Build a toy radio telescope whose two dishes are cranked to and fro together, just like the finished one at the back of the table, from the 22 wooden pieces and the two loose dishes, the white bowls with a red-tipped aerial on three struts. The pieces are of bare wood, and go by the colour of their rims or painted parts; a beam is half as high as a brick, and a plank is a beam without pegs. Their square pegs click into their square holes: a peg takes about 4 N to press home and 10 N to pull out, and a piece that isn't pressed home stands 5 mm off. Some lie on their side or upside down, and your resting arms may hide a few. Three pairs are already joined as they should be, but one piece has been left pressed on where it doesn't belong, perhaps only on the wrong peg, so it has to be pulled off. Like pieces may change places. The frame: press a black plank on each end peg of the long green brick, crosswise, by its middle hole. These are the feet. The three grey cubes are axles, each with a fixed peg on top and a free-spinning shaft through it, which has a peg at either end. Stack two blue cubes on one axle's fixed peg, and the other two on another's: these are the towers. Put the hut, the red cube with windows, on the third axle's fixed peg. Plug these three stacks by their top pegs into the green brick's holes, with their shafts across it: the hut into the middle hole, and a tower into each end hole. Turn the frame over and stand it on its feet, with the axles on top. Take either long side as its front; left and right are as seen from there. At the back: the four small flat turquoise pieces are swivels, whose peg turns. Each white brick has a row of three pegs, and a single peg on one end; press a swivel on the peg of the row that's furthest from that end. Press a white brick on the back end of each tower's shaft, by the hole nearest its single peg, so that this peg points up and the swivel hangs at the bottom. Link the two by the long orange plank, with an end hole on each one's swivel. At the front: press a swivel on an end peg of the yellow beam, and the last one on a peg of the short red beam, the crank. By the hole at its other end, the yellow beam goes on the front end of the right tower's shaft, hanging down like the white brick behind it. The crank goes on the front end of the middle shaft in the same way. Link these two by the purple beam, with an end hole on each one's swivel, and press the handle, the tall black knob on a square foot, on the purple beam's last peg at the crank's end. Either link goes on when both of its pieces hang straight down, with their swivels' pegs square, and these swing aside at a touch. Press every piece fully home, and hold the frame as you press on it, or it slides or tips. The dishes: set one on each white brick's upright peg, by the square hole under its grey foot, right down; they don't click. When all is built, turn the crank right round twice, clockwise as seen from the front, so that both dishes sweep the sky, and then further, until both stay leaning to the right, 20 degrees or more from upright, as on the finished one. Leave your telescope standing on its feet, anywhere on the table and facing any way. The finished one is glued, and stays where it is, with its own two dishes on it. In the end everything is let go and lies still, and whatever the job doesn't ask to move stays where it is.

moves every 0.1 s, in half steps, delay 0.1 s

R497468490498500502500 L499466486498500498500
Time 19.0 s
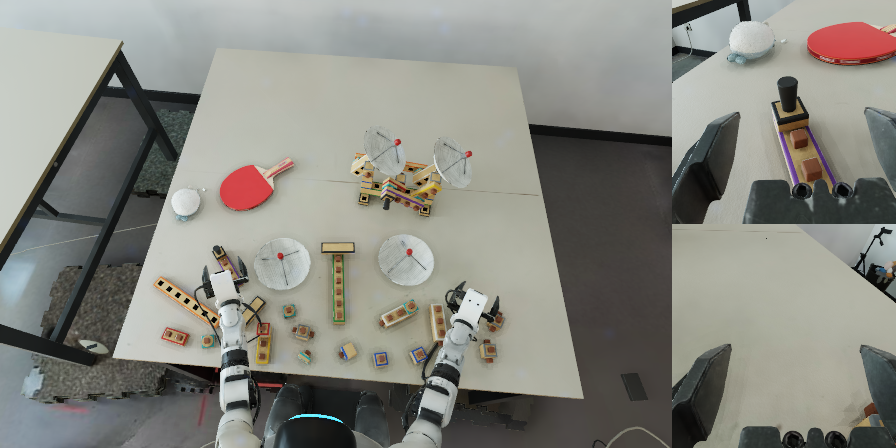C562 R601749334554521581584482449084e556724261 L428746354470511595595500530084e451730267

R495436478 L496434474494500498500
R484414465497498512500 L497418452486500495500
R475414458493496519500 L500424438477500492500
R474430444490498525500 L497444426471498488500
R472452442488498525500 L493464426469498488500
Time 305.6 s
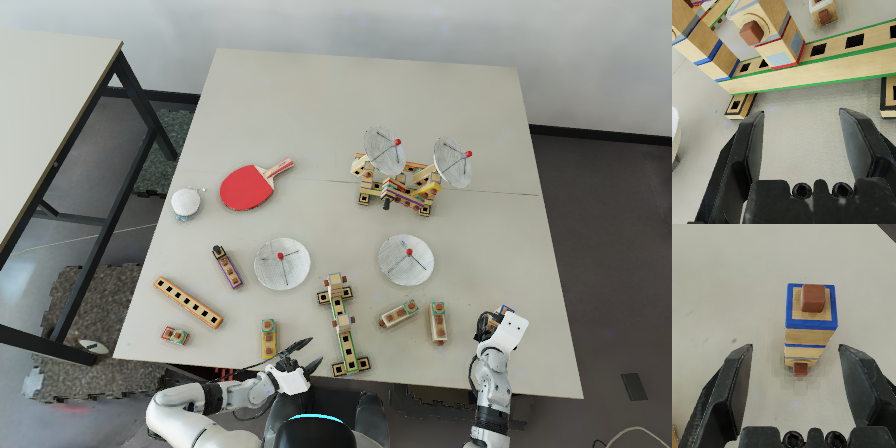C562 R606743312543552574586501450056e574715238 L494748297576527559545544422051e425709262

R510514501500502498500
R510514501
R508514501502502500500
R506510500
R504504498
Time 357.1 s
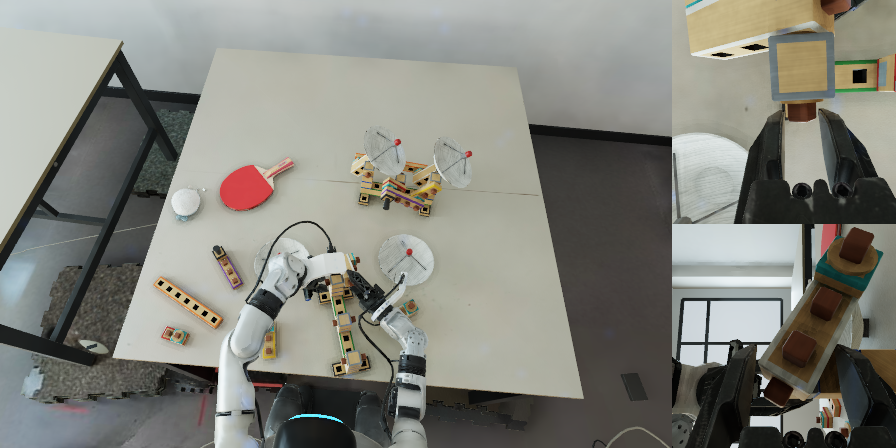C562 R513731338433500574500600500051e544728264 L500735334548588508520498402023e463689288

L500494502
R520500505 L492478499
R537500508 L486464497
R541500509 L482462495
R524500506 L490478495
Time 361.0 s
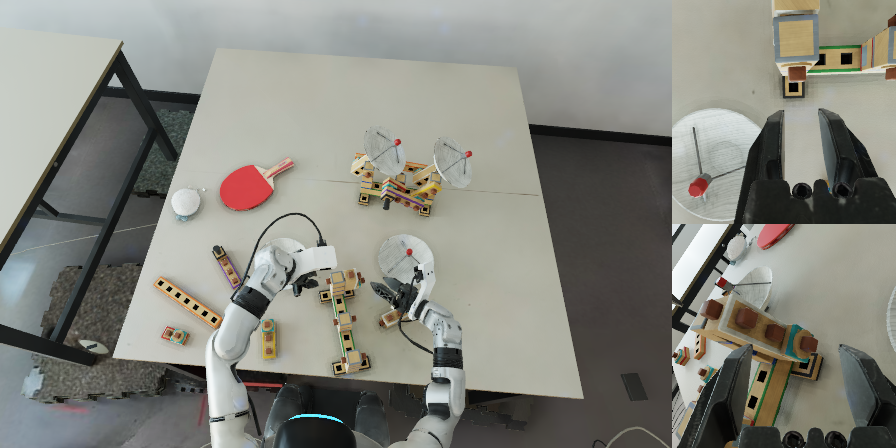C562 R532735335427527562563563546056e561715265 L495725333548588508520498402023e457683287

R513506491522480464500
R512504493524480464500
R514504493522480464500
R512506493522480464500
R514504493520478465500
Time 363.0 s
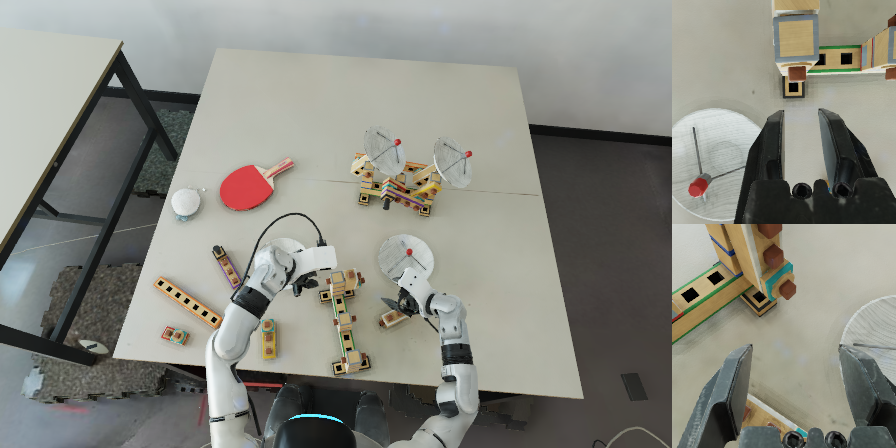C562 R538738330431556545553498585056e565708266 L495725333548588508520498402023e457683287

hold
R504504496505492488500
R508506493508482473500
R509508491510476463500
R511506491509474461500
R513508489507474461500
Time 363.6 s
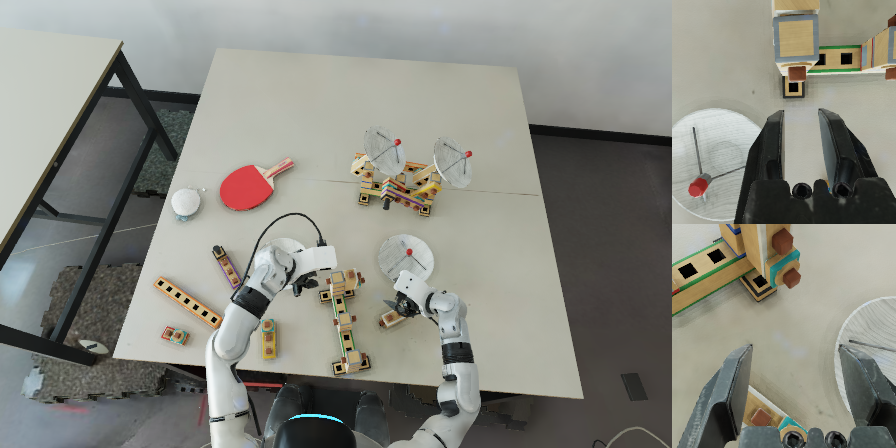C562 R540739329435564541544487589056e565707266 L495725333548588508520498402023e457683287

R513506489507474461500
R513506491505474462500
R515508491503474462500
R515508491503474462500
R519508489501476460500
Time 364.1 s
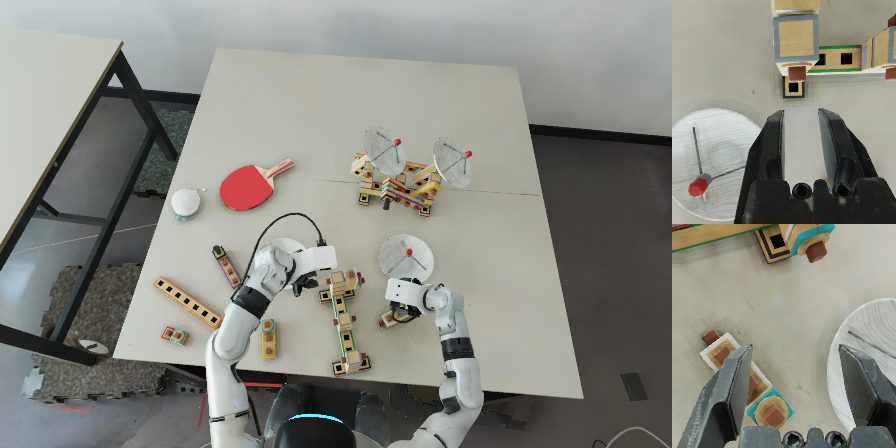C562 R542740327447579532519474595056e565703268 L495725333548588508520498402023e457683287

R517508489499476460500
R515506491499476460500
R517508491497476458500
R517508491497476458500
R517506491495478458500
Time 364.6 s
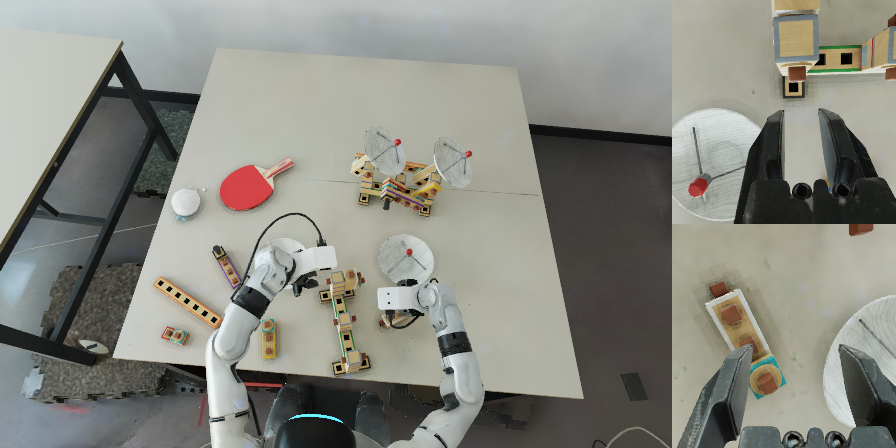C562 R545741325467591524494472596056e564700270 L495725333548588508520498402023e457683287

R515508489493478458500
R515506491493480458500
R515506491493480458500
R518506493491482459500
R518506493489482457500
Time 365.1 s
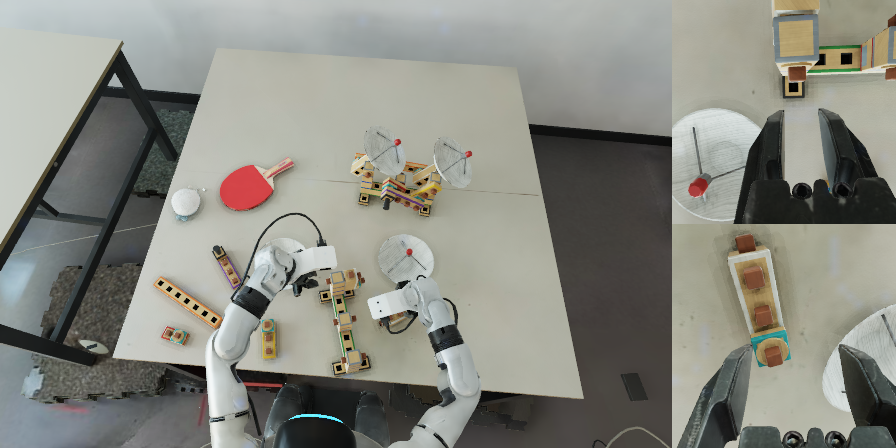C562 R548742323493598516470482594056e562697272 L495725333548588508520498402023e457683287

R520508493489484457500
R524510492489486457500
R520516495492492468500e483488513
R516518499495496482500e489488509
R512518499497500492500
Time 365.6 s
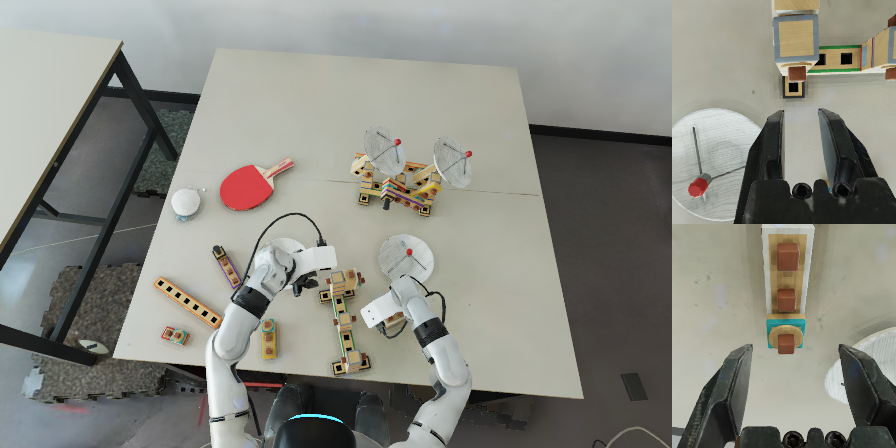C562 R550744322519598510456499590056e558696275 L495725333548588508520498402023e457683287

R508520499498500494500
R504516502
R506516502500500494500
R508514501
R508508503
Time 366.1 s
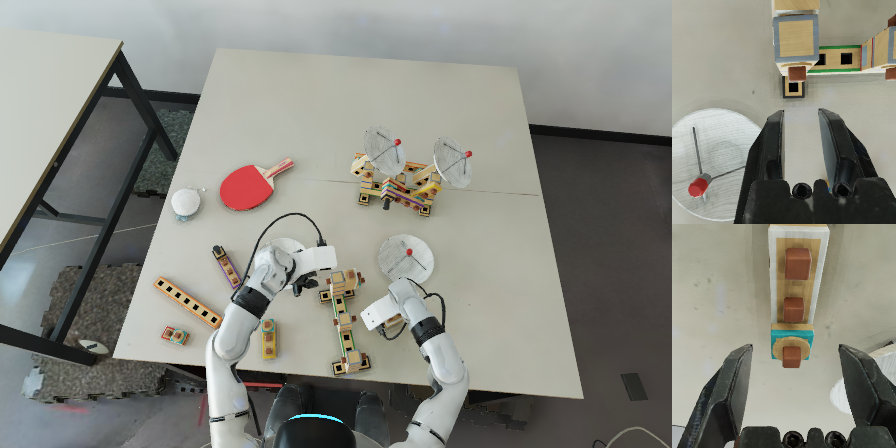C562 R551748321521597508455503589056e557696276 L495725333548588508520498402023e457683287

R508502501
R506500502
R504500502
R506500502
R504500502
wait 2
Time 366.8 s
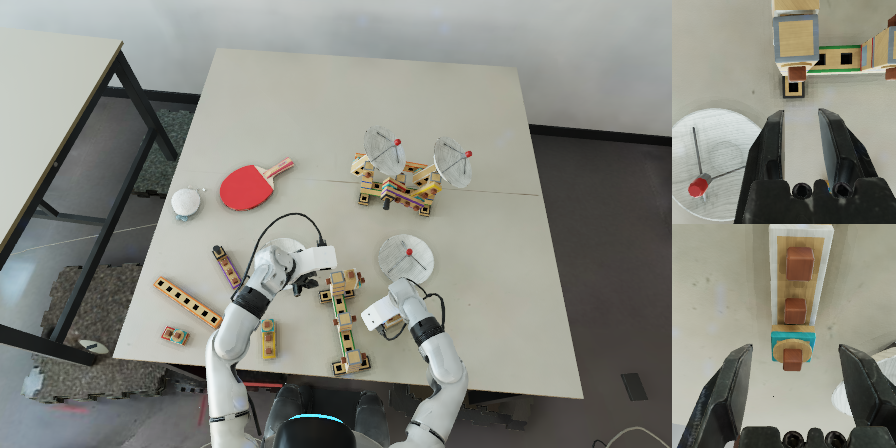C562 R551749321523597508455503589056e556696276 L495725333548588508520498402023e457683287

hold
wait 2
R504518502
R508532503502502498500
R510534503
R510530503
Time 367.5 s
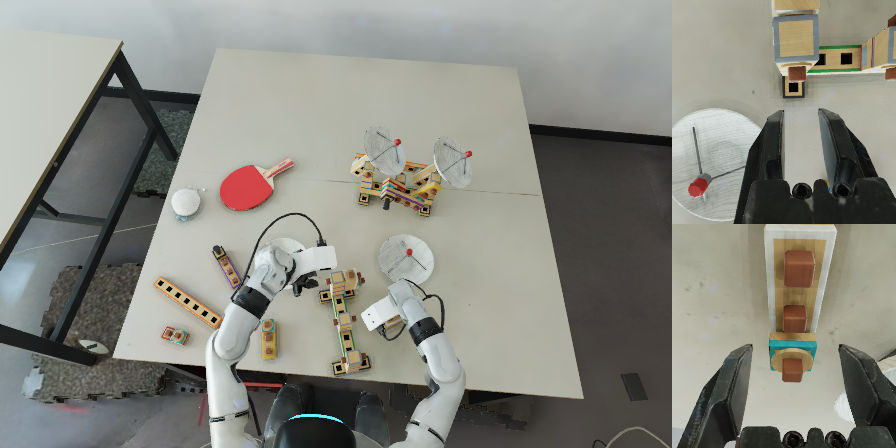C562 R552752322523597509456502590056e555698277 L495725333548588508520498402023e457683287

R510526501
R508524499
R506520500500500498500
R506514500
R506514500
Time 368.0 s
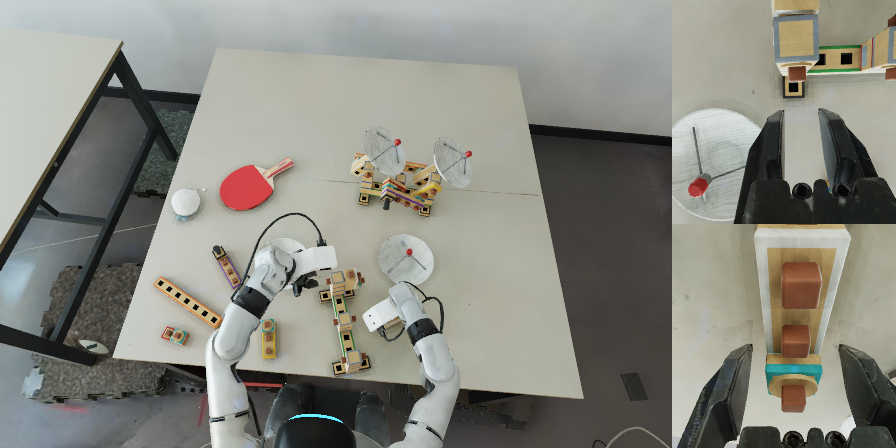C562 R553757323524597509457502590056e553701277 L495725333548588508520498402023e457683287

R506516500500500498500
R506520500
R506516498
R506510498500502498460
R504504498500500498460
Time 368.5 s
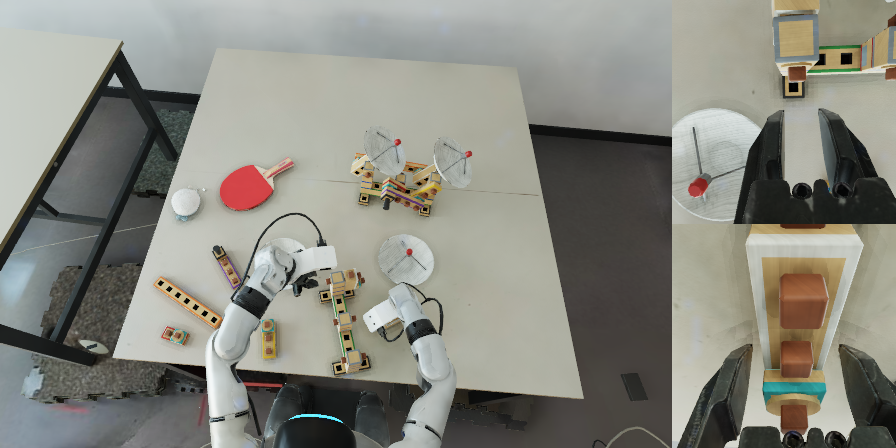C562 R554760323525596510457502590050e552702277 L495725333548588508520498402023e457683287

R504502498500500498460
R502502498498500500469
R502502498498500500469
R502502496498500500469
R502502498
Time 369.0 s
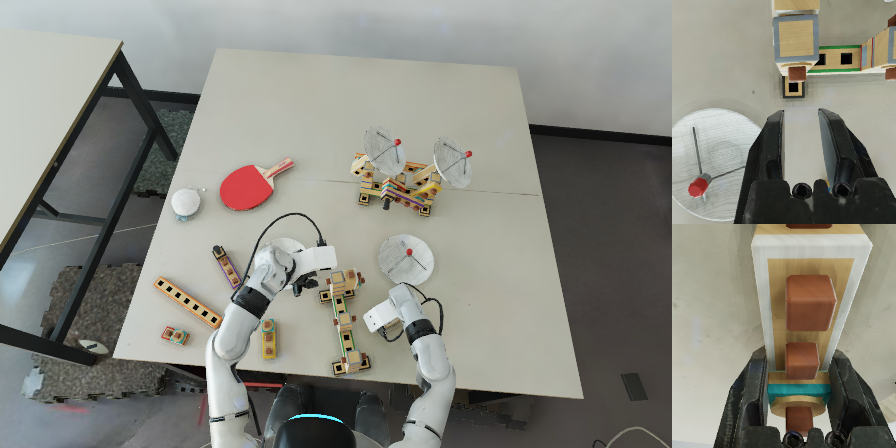C562 R554760323525596510457502590032e552702277 L495725333548588508520498402023e457683287

hold
hold
hold
R504476496500496500490
R505450492500492502490
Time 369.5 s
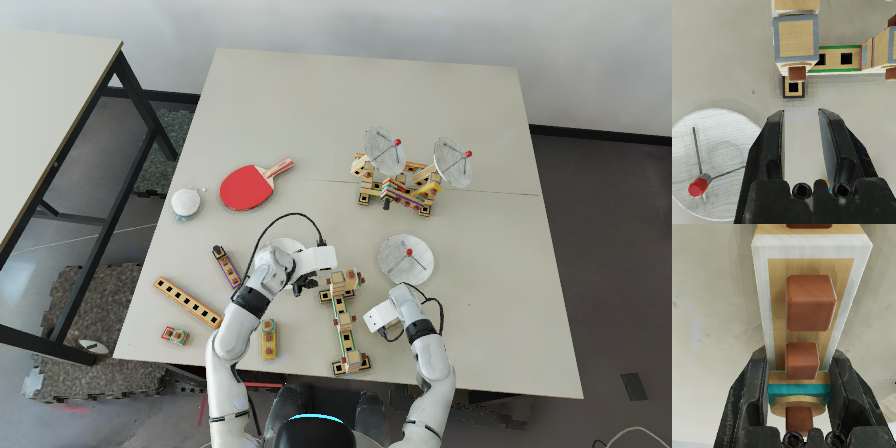C562 R555760323525596510457502590032e553702277 L495725333548588508520498402023e457683287

R509446485498476504490
R505458482498460506490
R514478475498452504490
R514490475500450504490
R512500475500448504490
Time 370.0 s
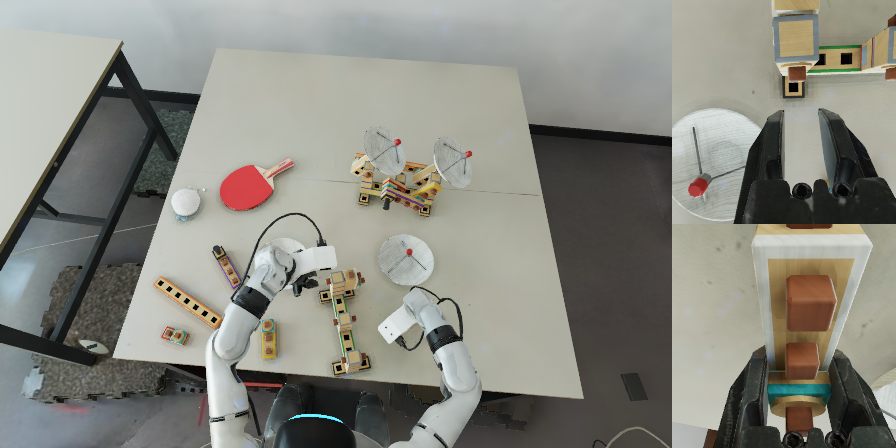C562 R561753318522597513440503580032e563696272 L495725333548588508520498402023e457683287

R516498477500454504490
R509498483500466504490
R503506490500478502490
R500514496502486502490
R502514498502490500490
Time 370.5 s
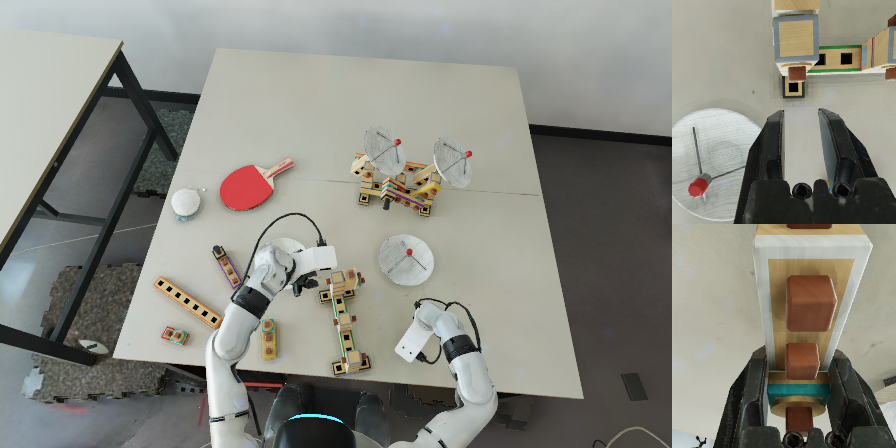C562 R564754313517597517421503562032e568694267 L495725333548588508520498402023e457683287

R502512500502492500490
R502510500502494500490
R502512500502494502490
R502510500502494502490
R500504502
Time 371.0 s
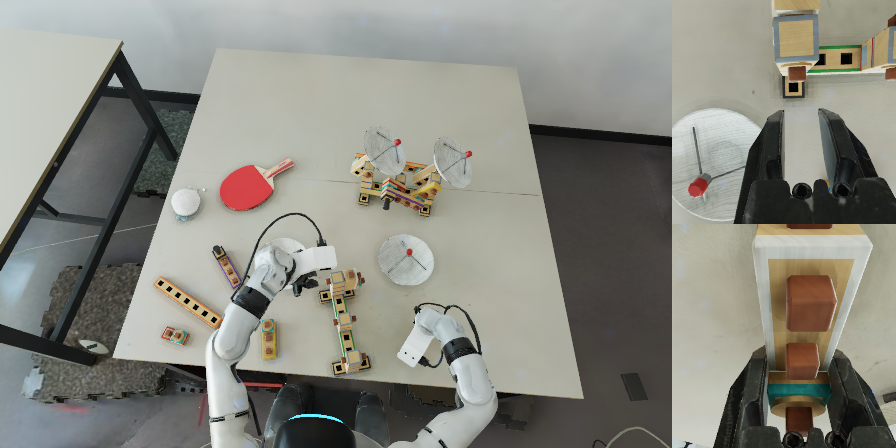C562 R565757312516597518418502557032e568695266 L495725333548588508520498402023e457683287

hold
R498498504
R498498504
R498498504
R498498504
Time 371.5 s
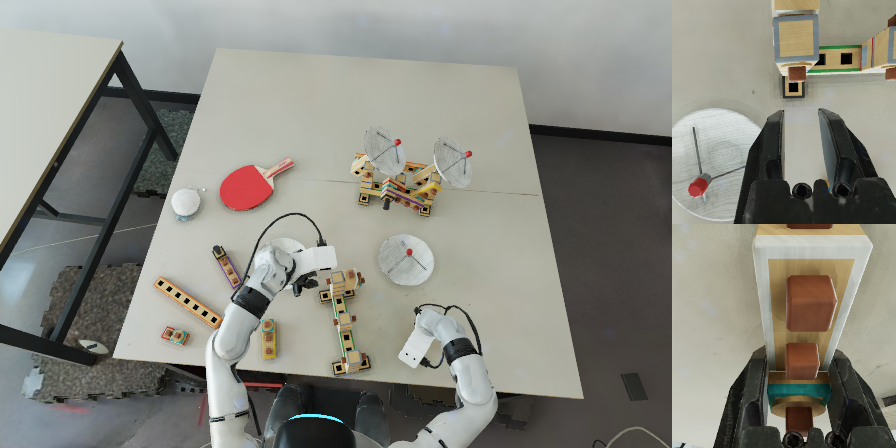C562 R565758312515597519417502556032e568695266 L495725333548588508520498402023e457683287

R498498502
hold
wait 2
R502504500
R502508500
R502512502
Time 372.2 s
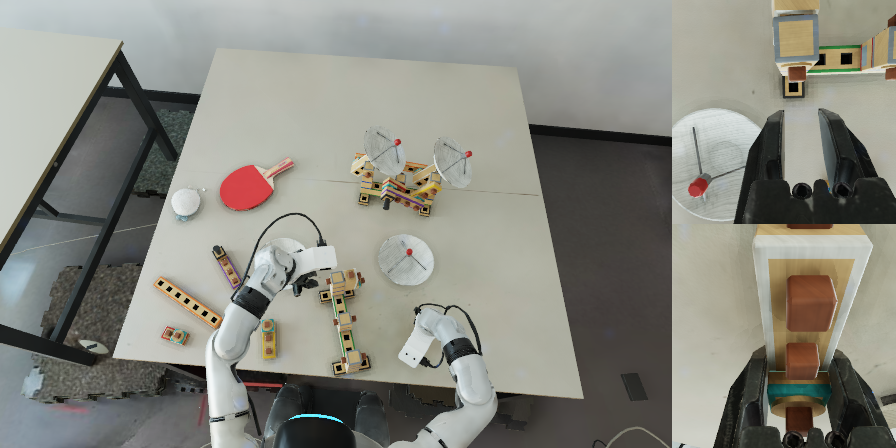C562 R565758313515597519417502556032e568696266 L495725333548588508520498402023e457683287

R502514502
R502510500
R502506498
hold
hold
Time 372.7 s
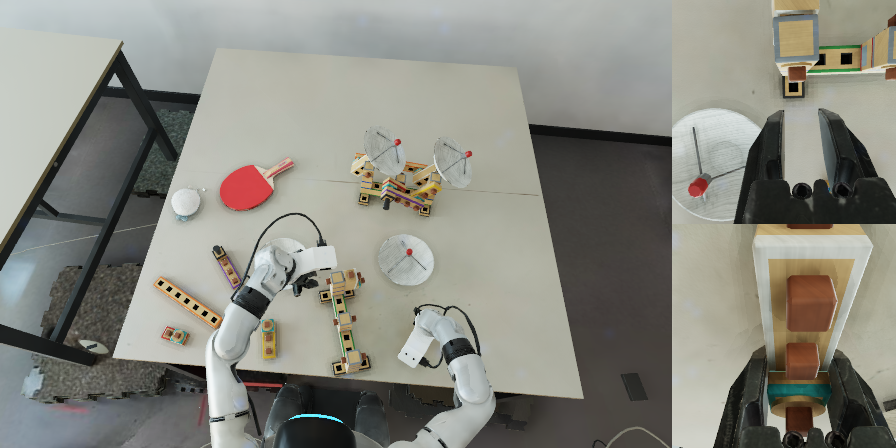C562 R565760313515597519417501556032e568697267 L495725333548588508520498402023e457683287

hold
R500502498500500500520
R500502500500500500521
R500502500500500500517
hold
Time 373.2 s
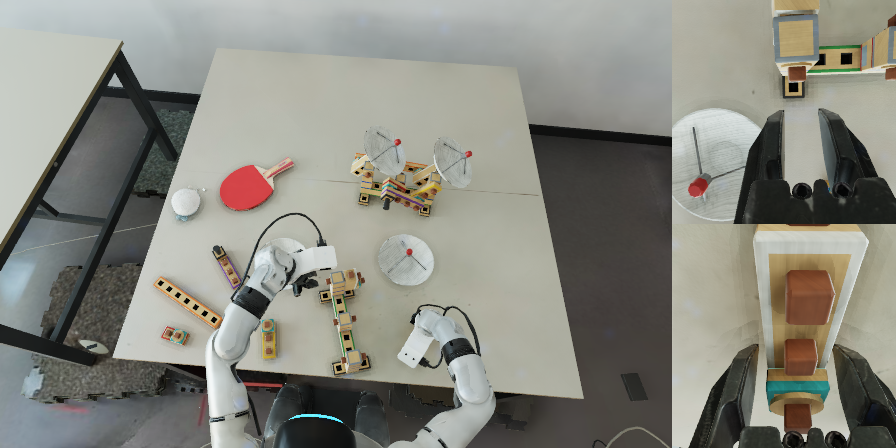C562 R565760313515597519417501556049e568696267 L495725333548588508520498402023e457683287

hold
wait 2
R498476496
R493450492
R481430483506498498500
R468426474512498495500
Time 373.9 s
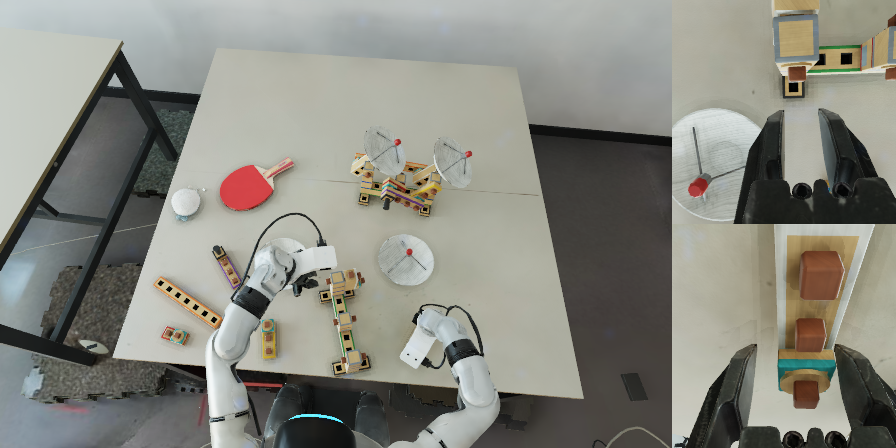C562 R566755312517597520418503557051e569694265 L495725333548588508520498402023e457683287

R464442466519498491507
R458462469523496488507
R464478474523496488500
R475482482519498491500
R485494491514498493500
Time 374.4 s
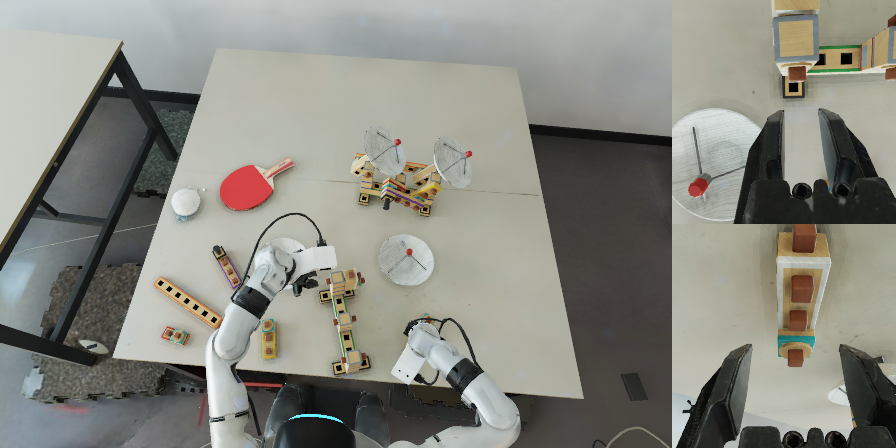C562 R560746304524592531417502556057e574689257 L495725333548588508520498402023e457683287

R492504497510500495500
R496512498508500495500
R496514498506500496500
R498514498506500496500
R498514498506500498500
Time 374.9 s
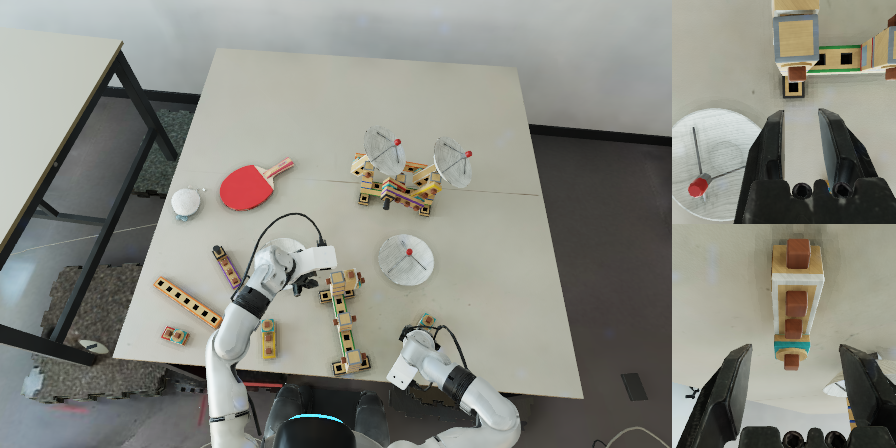C562 R559748303527589537417502556057e575691256 L495725333548588508520498402023e457683287

R498510498
R496506500
hold
hold
hold
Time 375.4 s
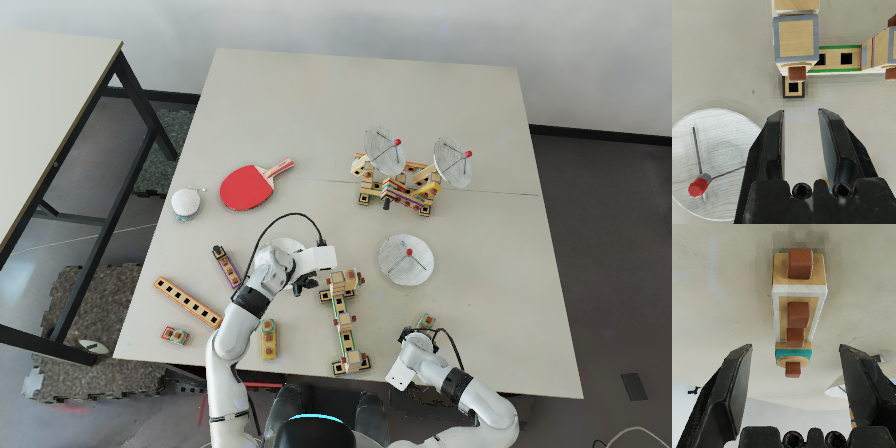C562 R559750303529588538418502557057e575692256 L495725333548588508520498402023e457683287

hold
hold
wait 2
R502516506502500498500
R507530512
R511532511
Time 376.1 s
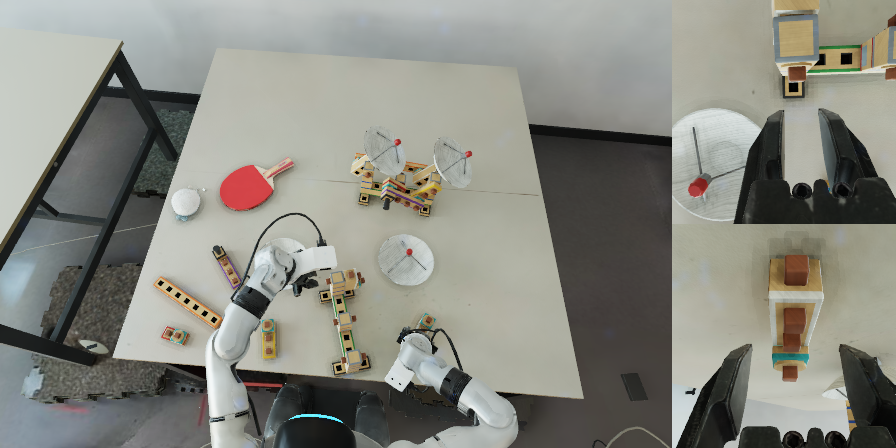C562 R558751303528588539417502556057e574693257 L495725333548588508520498402023e457683287

R515526511504502498500
R513524509
R511522507
R509518507
R508512503502502496500
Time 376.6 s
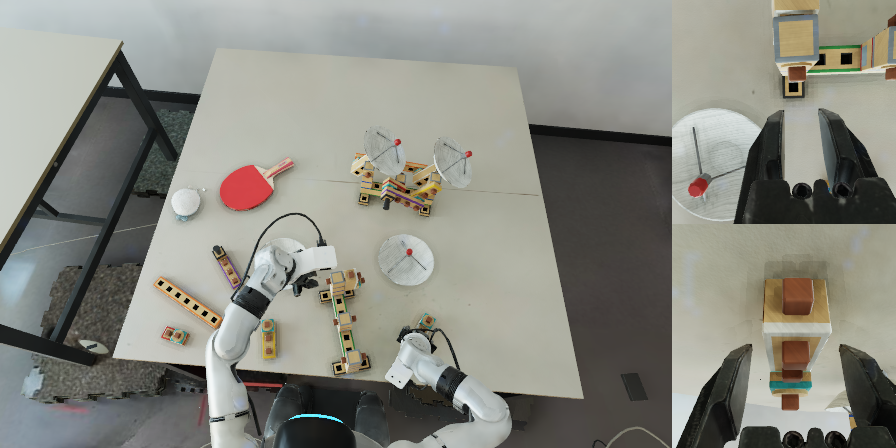C562 R559757305528587540417501556057e573697258 L495725333548588508520498402023e457683287

R508510503
R508512503
R508516505
R506514504
R506506502500500498460
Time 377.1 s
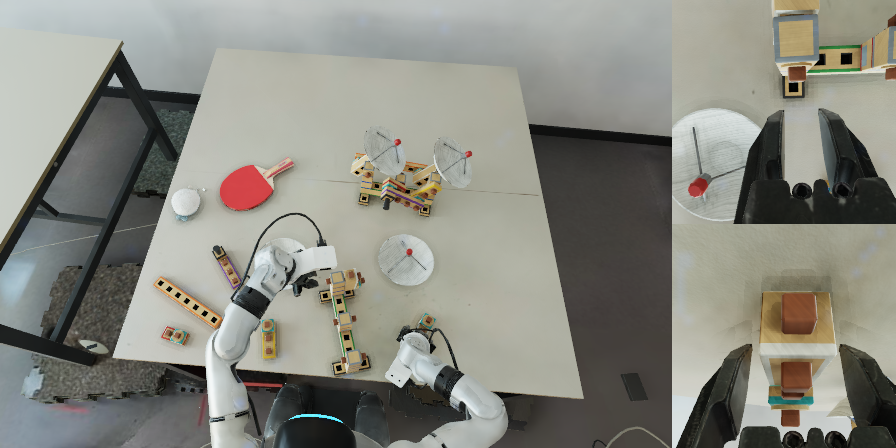C562 R560760306530586541418501557057e573699259 L495725333548588508520498402023e457683287

R504502500500500498460
R504500500500500498460
R504500500500500500469
R504500500500502500469
R504500500500502500469
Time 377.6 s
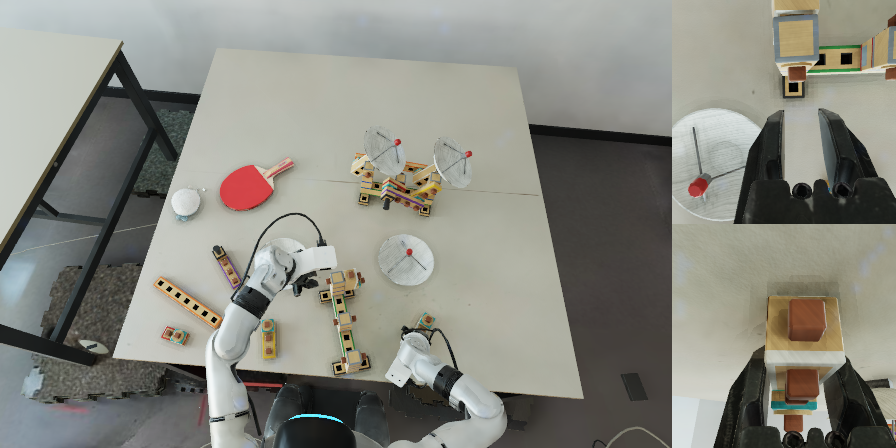C562 R560761306530586541417502556031e573699259 L495725333548588508520498402023e457683287

hold
hold
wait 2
R498470498498502502490 L501500484501500490516
R496440496494502506490 L504500470505500482516
R490448497495500508490 L512500467503502482509
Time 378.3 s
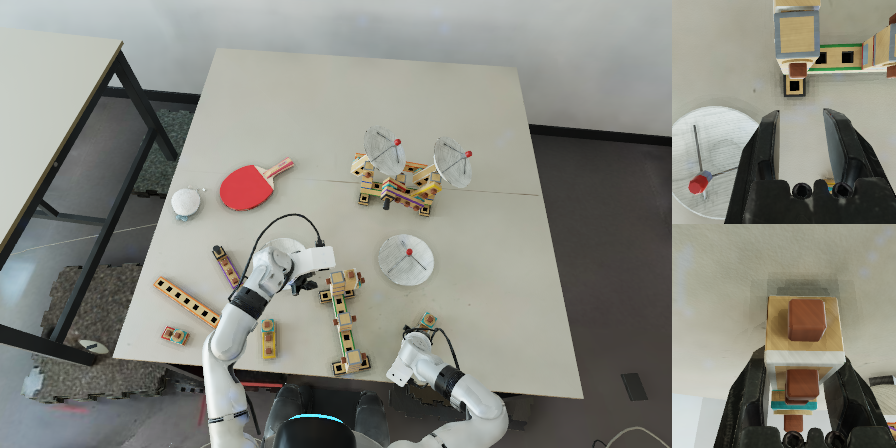C562 R561758306530586541418502558031e573698259 L493725332549586510521499402033e455683286

R478454494487504519490 L518500463503504480500
R469454488480508529490 L518498463502502476500
R467450486476514538490 L513498455504502470500
R465462482477514540490 L521494450504504470500
R463468482477514540490 L525490448506506468500
